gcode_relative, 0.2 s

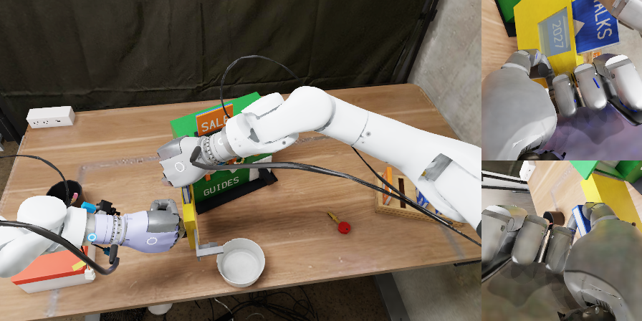R 539 131 247, 72 5 -69, 1 -100 -7, 9, tips -57 -152 226, -55 -169 227, -30 -142 132, -9 -145 129, 10 -152 121. L 478 174 164, 83 -28 -48, -31 -95 1, 0, tips -47 169 208, -49 176 211, -24 157 120, -4 160 116, 15 165 107. Camera 35 94 876, 62 -11 -77, -18 -98 0

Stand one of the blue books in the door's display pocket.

T1 G91 G1 X0.6 Y-0.2 Z-3.7 A0.0 B0.0 C0.0 S0.0
